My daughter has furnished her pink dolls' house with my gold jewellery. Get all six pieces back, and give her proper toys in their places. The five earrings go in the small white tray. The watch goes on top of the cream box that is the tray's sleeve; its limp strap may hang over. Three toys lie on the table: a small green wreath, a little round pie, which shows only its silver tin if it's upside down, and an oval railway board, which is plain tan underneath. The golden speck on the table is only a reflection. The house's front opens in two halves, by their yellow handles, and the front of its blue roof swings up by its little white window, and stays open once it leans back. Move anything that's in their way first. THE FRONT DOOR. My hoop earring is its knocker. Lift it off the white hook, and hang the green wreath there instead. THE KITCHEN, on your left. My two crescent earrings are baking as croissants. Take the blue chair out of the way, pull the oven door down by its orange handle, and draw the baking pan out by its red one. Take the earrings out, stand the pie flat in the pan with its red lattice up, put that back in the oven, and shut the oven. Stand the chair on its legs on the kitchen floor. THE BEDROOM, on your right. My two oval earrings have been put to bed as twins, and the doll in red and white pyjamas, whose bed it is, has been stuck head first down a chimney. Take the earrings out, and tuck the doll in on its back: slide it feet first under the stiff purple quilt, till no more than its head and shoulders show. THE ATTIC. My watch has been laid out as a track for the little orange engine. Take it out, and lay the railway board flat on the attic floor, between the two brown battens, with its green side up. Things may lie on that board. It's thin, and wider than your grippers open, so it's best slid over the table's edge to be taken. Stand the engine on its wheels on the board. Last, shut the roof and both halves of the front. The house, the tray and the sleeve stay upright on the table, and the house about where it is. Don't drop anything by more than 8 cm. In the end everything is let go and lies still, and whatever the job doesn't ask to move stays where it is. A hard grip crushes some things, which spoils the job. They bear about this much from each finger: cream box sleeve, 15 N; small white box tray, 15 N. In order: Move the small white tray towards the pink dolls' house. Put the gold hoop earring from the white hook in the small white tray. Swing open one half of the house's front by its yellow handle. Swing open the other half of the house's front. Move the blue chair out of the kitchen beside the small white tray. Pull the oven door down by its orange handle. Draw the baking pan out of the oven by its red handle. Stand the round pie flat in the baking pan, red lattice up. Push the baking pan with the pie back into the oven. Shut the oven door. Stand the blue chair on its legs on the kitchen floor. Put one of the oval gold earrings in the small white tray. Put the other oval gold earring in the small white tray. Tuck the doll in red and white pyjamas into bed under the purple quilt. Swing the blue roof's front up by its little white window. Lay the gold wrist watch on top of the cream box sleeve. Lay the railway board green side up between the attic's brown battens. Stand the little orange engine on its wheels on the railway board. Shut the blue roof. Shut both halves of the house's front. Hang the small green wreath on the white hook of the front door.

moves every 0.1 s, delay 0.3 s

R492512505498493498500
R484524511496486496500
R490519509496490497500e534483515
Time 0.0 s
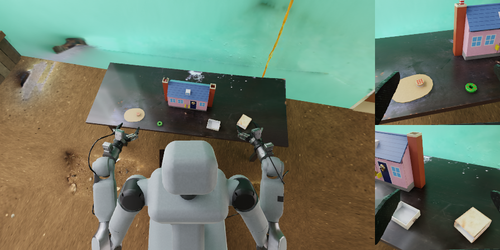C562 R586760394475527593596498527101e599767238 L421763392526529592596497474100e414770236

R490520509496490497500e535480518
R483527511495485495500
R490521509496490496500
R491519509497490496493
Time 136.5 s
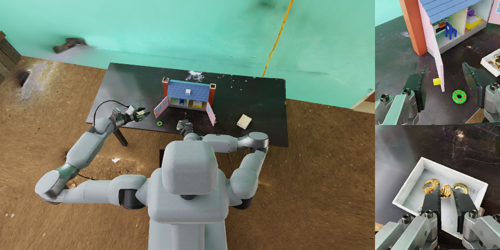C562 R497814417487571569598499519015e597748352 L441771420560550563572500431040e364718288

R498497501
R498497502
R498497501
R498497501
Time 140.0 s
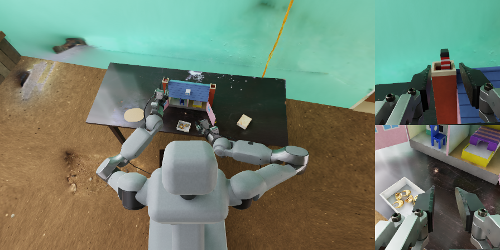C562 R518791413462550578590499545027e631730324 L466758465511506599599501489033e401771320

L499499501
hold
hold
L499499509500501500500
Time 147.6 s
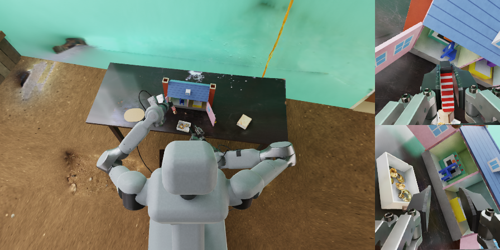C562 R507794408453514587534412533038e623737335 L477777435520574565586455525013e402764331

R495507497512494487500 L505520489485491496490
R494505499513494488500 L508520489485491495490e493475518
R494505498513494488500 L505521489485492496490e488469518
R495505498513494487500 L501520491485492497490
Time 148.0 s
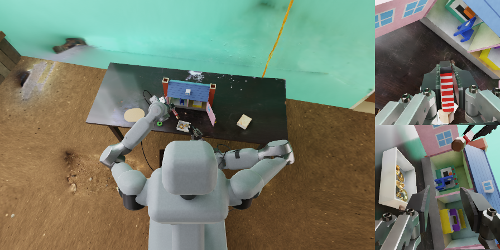C562 R504796406446506584512402515038e620737338 L481787428520586546576457549013e404759338

R495505498512494488500 L502519491486492496490
R496504499510495490500e497500503 L502516493488493497490e498485510
R497504500508497492500e499502500 L502513494491495498490e497485509
R500503502504499496500 L500506498496497499490
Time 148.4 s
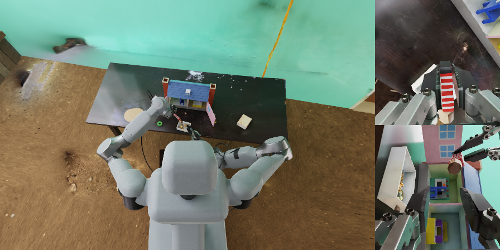C562 R501797405439502579494400498038e618736341 L483795423521593529566465566013e402752343

R498503500503499497500 L500505498496497499490
R498502499504498496500 L502506497495497499490e497488505
R498502500504498496500 L502506496495498499490e496486506
R499502501504498496500e502503496 L499505498496498500490
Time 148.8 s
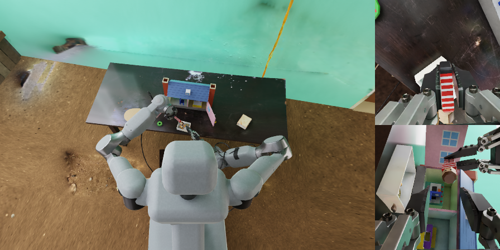C562 R500798405437501578487401491038e618735342 L483798421522595522561469573013e402748346

R497502500504498496500e503505494 L500506498496497499490
R500502501503499496500 L502506496495498499490
R500502501503499497500 L502505496496499499490e500495503
L501503499e498494502
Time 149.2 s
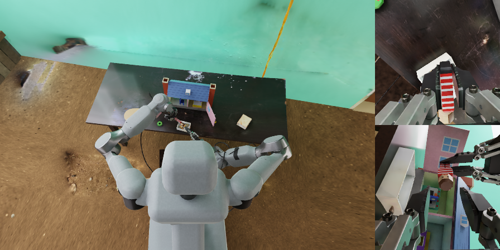C562 R499798404435500576483403485038e618735342 L483800420523596517558472576013e401746347

Re502503497
Re502503497
hold
hold
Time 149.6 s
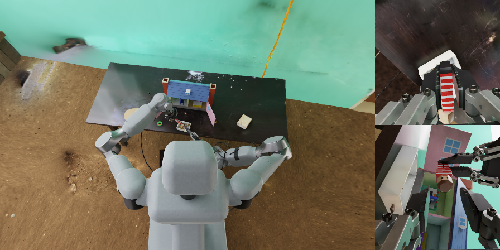C562 R499798404434500575480404482038e618736341 L484802419524596514557475578013e402745347

hold
hold
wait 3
R495500504
R492500508
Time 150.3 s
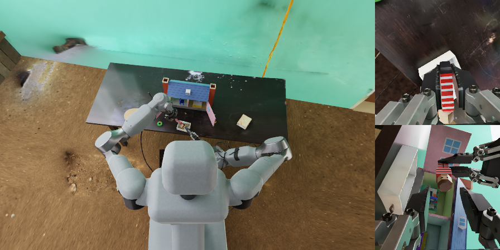C562 R499798404434500575480404483038e618737341 L484802419523596514557475578013e402745347

R491499508
R493499508e499509496
R494499507e501511494
R496499507
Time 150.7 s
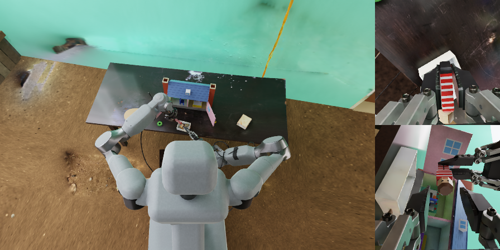C562 R497799407434500575480404483038e617738341 L484802419523596514558475578013e402745347

R496500506
R496499504
R497500503e501509494
R496500504e502511492
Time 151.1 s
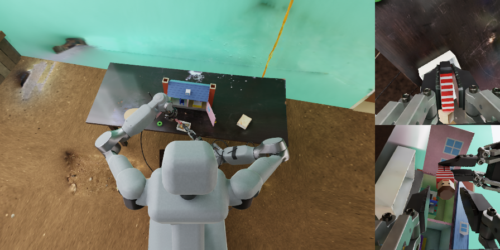C562 R495798409434500575480404482038e617740340 L484802419523596514558475578013e402745347

R499500503500501500491
R500499501501501500491
R500499500501500500482
R499499499500500500482
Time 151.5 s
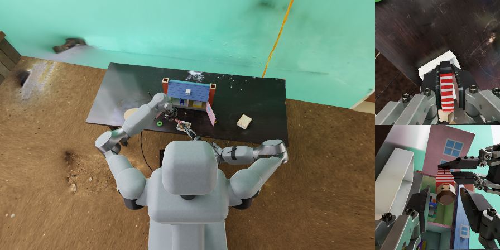C562 R494799411434500575480404482034e617742339 L484802419523596514558475578013e402745347

R499499500500500500483
R500500500500500500487
R500500500500500500491
R500500500500500500491
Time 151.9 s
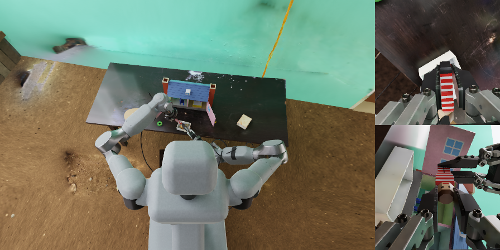C562 R494798410434500575480404482020e617743339 L484802419523596514558475578013e402745347

R500500500500500500491
hold
hold
hold
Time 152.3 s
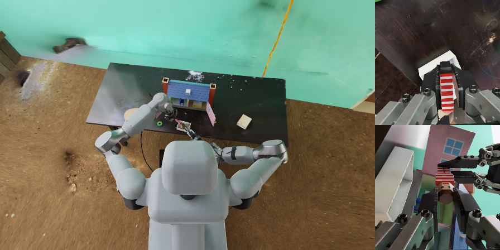C562 R494798410434500575480404482020e617743339 L484802419523596514558475578013e402745348

L500499500500500500520
L500499500500500500520
L500500500500500500516
L500500499500500500505
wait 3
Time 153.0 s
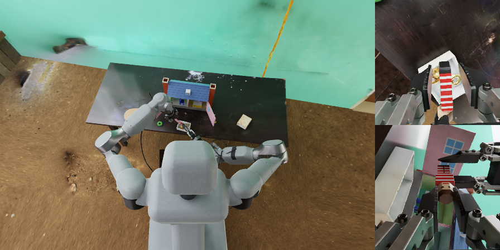C562 R494799410434500575480404482020e617743339 L484802420523596514558475578031e401745347

L498493499502499498500
L497485498504499496500
L496481497506499495500
L497481496506500495500
L499490497503500497500
L500497499
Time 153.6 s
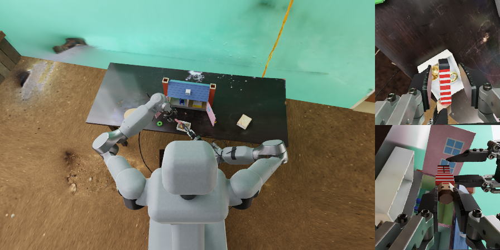C562 R494799410434500575480404482020e617743339 L483796419528594519555468577031e398744345

L501501499
hold
hold
R503497504497503507490 L494493498504505502500
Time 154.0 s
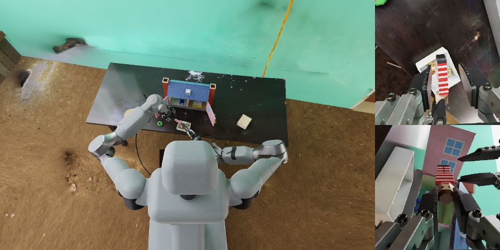C562 R494799410434500575480404482020e616744338 L482794419530593522554465576031e394744341

R505495508494506513490 L486484497509510504500
R506497507493507515490 L483484499512512505500
R507497507493507516490e500526480 L485487501513513505500
R508498507493507516490e499527478 L486492499513514505500
R509498508493507516490 L485494498512514506500
R507497508493507515490 L484494497512514506500
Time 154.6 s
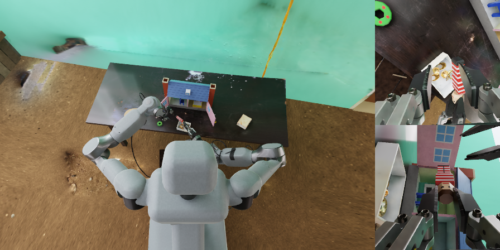C562 R497795414443492582502400492020e615751334 L475788419529590533570456557031e387740335

R507497508493507515490 L485494498512514505500
R507497507493507516490 L484495497512513506500
R508499507493507516490e493522483 L485495498512513506500
R507499507493507515490e492522483 L486495497512513505500
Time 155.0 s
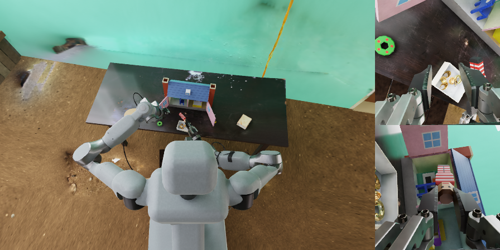C562 R500793418455488588525403499020e613760328 L469785419531585544582453533031e379737326

R509500508493508515490 L484495497512513505500
R508499508493507516490 L484495497512513506500
R507500507493507516490 L484494498511513506500
R508500507493507516490 L484495497511513506500
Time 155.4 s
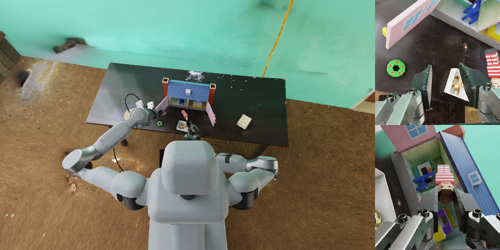C562 R503792421466487593544410503020e610766324 L464782419534578552589455510031e373733316

R507500507493507516490 L483494499512513506500
R508501508493507515490 L484496497511513505500
R507501507493507515490 L483495498511513505500
R507502507493507516490e486516486 L481496499511513506500
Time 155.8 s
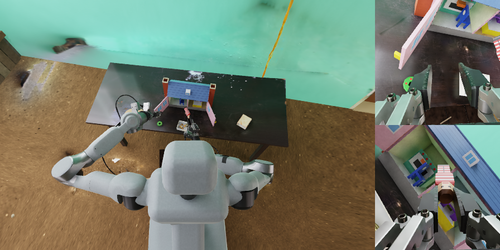C562 R506792424478489597564423506020e605772320 L457778420539571559591463484031e368726306

R507502507494507516490e485517486 L481497499511512506500
R508504507493507516490 L482497499512512505500
R509505508493507516490 L482498498511512505500
R508505508493507516490 L481498498511512506500
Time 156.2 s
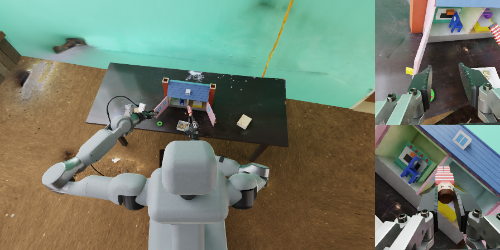C562 R509792427490494599580441505020e600777317 L452775420547562563588475460031e365720297

R507506507493508515490 L481497500512512506500
R508506507494508515490 L481497500511512506500
R507507507494507516490 L480498499511512505500
R509508508493507516490 L486499500506507503500
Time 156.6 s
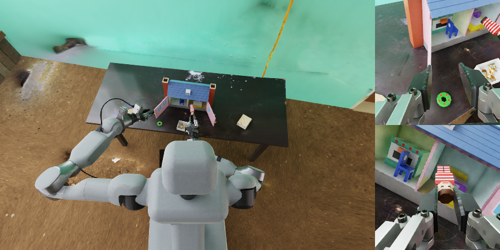C562 R512794431501502600592461500020e594782314 L446771420555553564579491439031e364715291

R508507508493507515490e482511489 L492505501
R508506510493507515490e481511490 L499502500
R508508511493507516490
R506505507496505509490
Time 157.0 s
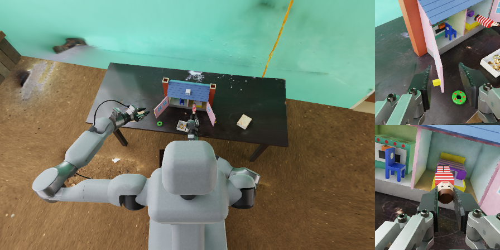C562 R516797435510514599599485492020e586786311 L441771420560550562572500431031e364713289

R504504506499502504490
R503506507
R503505508499501501490
R501503508499501502490
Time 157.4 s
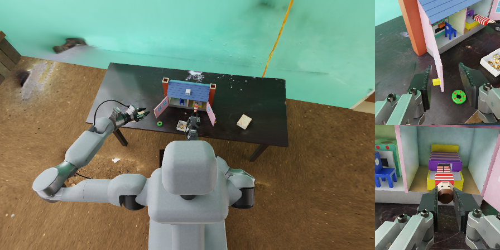C562 R517799438513519597599497487020e582788310 L441771420560550562572500431031e364713289

R501502508
R502502507499501501490e501497508
R502502507e501496509
R500500505500500501490
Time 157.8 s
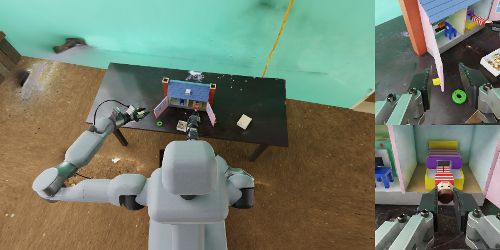C562 R518801441514521597599499486020e581788312 L441771420560550562572500431031e364713289

R500502502
hold
hold
hold
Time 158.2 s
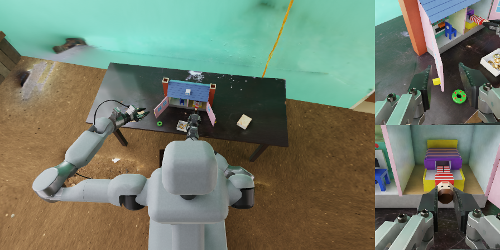C562 R519801442515521597599500485020e581788314 L441771420560550562572500431031e364713289

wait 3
R502500506499501500490
R503500511498501500490
R502499514
R502499515
R502500516
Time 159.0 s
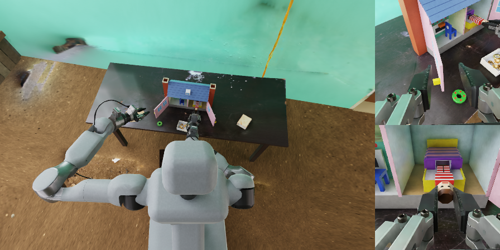C562 R519801445515523596599500485020e580787315 L441771420560550562572500431031e364713289

R503500516
R503500516
R502500515e499494514
R501500511e500494513
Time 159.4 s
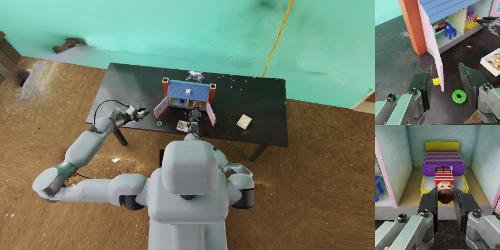C562 R520801451515523596599500485020e579786319 L441771420560550562572500431031e364713289

R501500509
R501501507
R501500507
R500500507
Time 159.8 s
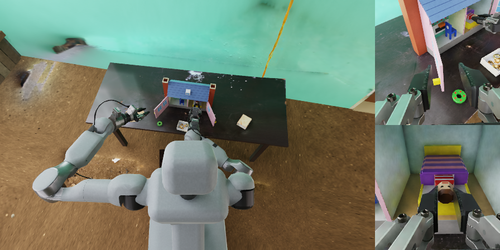C562 R521801456515523596599500484020e579785322 L441771420560550562572500431031e364713289

R500500507
R500500505e501495509
R500500504e502495509
R501500503499500499514
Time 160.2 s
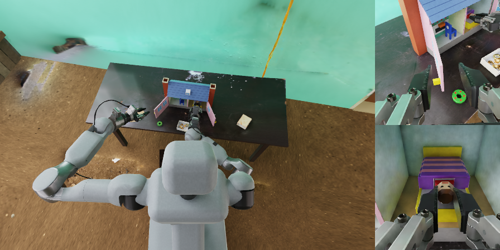C562 R521801458515523596599500484020e579784324 L441771420560550562572500431031e364713289

R500501501499501500513
R500500500500501500510
hold
hold
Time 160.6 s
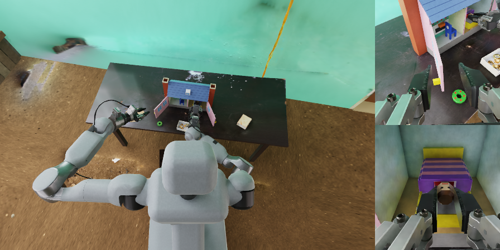C562 R521801460516524596599500484030e579783326 L441771420560550562572500431031e364713289

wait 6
R499497485 L506501504504501503500
R497493471 L511502507509502506500
R494492464499498500500 L516502507510503506500
R500487467498495500500 L516504505509503506500
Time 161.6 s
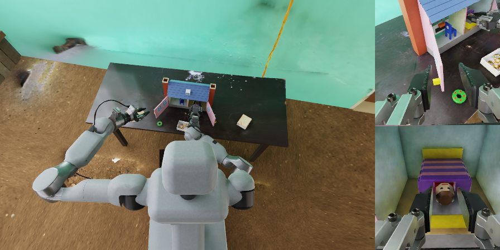C562 R522800458517523596599500483031e580783325 L441771420559550563572503431031e364714290

R507482469498493500500 L516504506509503506500
R509480472498494500500 L515504506509502506500
R510478474496492501500 L515503506509502506500
R515476476496490501500 L516503505509503507500
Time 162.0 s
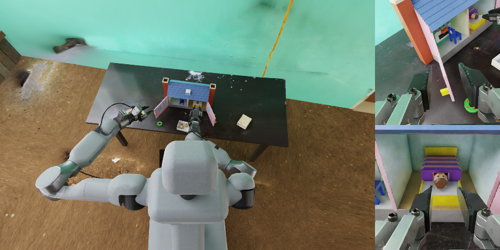C562 R522796445512526596599498488031e588783319 L446772424557545568568521429031e365717292

R519473479497490500500e540483481 L516503506509503506500
R517476478496490500500e538481481 L516503506509503506500
R518476477496490500500 L515504506509503506500
R519477477496491499500 L515504506509503506500
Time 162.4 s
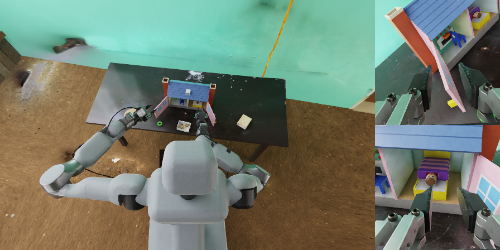C562 R528787434498532595600498503031e605775311 L453772427555540573562540432031e366721296

R519479476496490499500 L514504506509502506500
R520481475496489500500 L514504507509502506500
R522483476497490499500 L514504506509503506500
R521484475497491499500 L514504506509503506500
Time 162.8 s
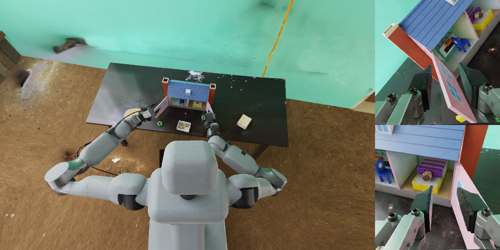C562 R535779424484539591598498518031e622762302 L458773430554534577555555437031e367725300

R522487473496490499500 L513504507509502507500e506517507
R522488474496490499500 L514504506509502506500e506518507
R523490474495490498500 L513503507509502505500
R522492472495490498500 L512503508509503506500
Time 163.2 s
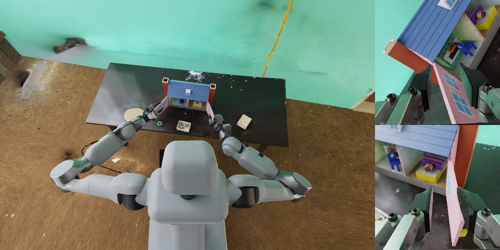C562 R544774414472544585595499532031e636735293 L464775433554529579546569444031e369731304

R523493474496491498500 L513504507509503506500
R514500484497495498500 L515503509511503508500
R506504494498499498500 L519503511513503509500
R499503497 L520503512514503509500
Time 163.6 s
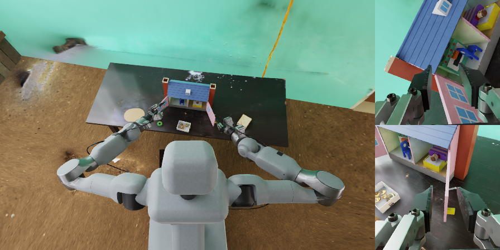C562 R551770404462548579590501543031e643707288 L469775436555523580538579451031e371736307

R498501498 L519504512514503510500
R498501498 L518504512514504510500
R499500498 L518504512514504510500
R499500499 L516505512512503509500
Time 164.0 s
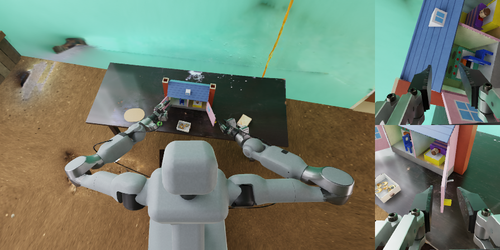C562 R553770403462550578590500544031e642694287 L478776440557512581522593470031e376743314

L514504510510502507500e512515511
L511502508509502506500e510512508
L505502505505501503500
L504502504503501502500
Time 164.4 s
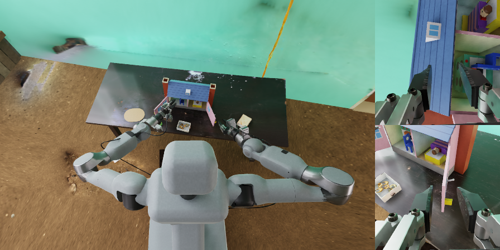C562 R552771403462550577590500544031e642694287 L485778444560506580510598485031e380747318

L506500503504501503500
L507500503505501503500
L506501504505501503500
L505501504504501503500
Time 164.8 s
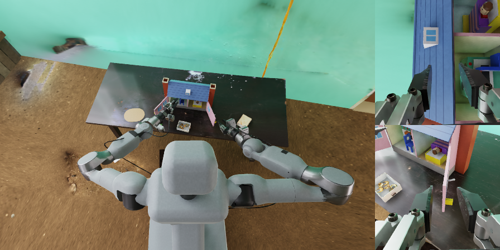C562 R552771403462550577590500544031e642694287 L487778445561503579505600492031e383750321

L505500504504501503500
L503500503503501501500
hold
hold
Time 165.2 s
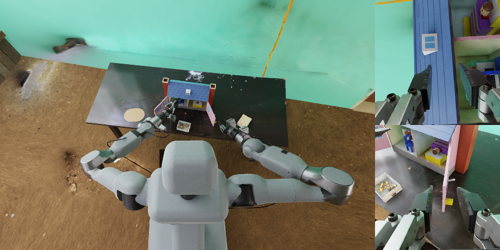C562 R552771403462550577590500544031e642694287 L490779447562500578500600499031e385751323

hold
hold
hold
hold
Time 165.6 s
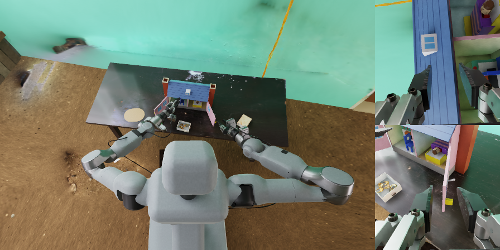C562 R552771403462550577590500544031e642694287 L490779447562500578500600500031e386751324

hold
L502498510
L503497521
L501489517
L497483508
L497464499500499500500
L497450495498499501500
L499448499492500501500
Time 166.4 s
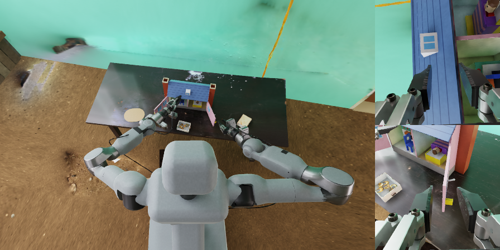C562 R552771403462550577590500544031e642694287 L492777452563501578500600499032e386750326

L501455504486500501500e493482504
L501461509485500501500e499485511
L500465511485500501500
L500471514484500502500
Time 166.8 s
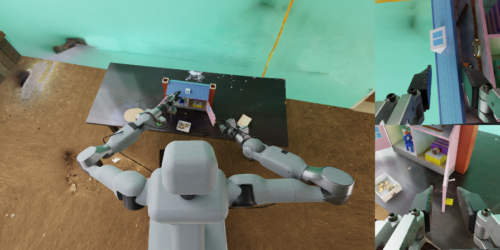C562 R552771403462550577590500544031e642694287 L491763451562515577497599484032e383743327

L500472516484499502500
L500474519484499502500
L500477521484499502500
L499480523484499502500
